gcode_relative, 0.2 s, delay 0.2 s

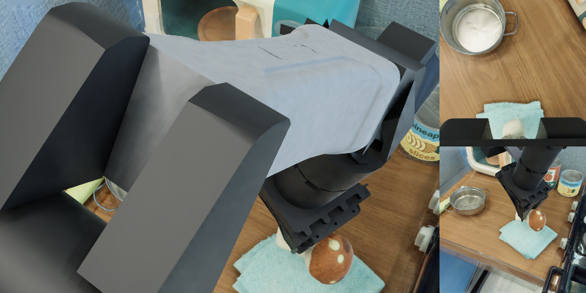R 311 -40 54, 16 33 -93, 90 -44 -1, 13. Camera 2 -112 624, 53 27 -81, 45 -89 0

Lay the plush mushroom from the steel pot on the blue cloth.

G91 G1 X0.4 Y-0.3 Z-5.6 A0.0 B0.0 C0.0 S7.2
